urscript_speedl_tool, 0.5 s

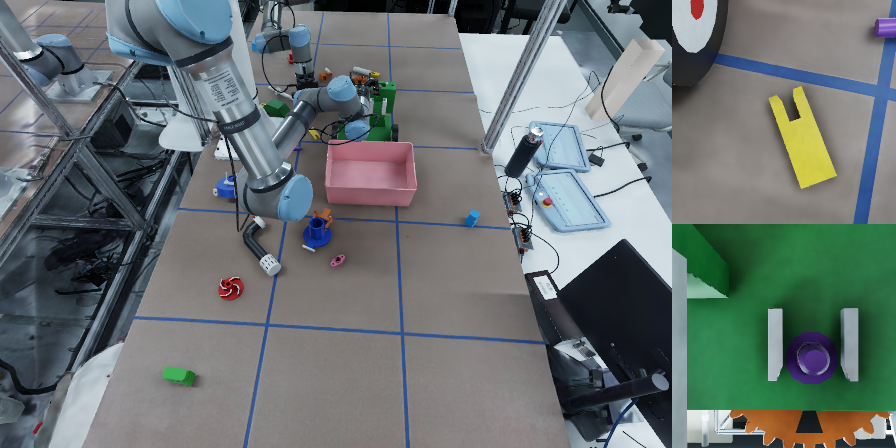R 88 730 1173, 7 0 100, -100 -1 7, 65. L -110 953 1259, 10 98 -19, -98 7 -17, 47. Camera 1012, 0 82 57, 100 0 0

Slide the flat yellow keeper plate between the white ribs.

speedl(in_tool([0.000, 0.000, 0.000, 0.00, 0.00, 0.00]), a=5) # right
rq_move(67) # right
speedl(in_tool([0.055, 0.012, 0.067, 0.09, 0.33, -0.39]), a=5) # left
rq_move(116) # left
